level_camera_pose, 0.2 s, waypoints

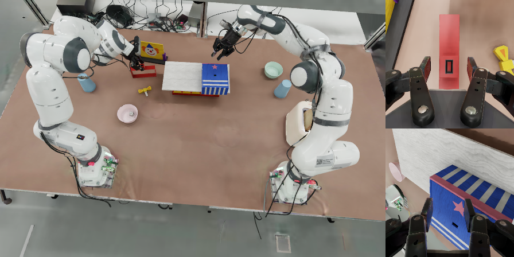R 151 964 871, -56 77 -31, 78 61 11, 40. L -301 1093 906, 42 91 4, 11 -1 -99, 50. Camera 1190, 2 92 40, 100 -2 0
R538741468444577469578561511040 L425773476542591504511499401050

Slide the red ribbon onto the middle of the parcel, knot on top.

R538750471439572466576565498040
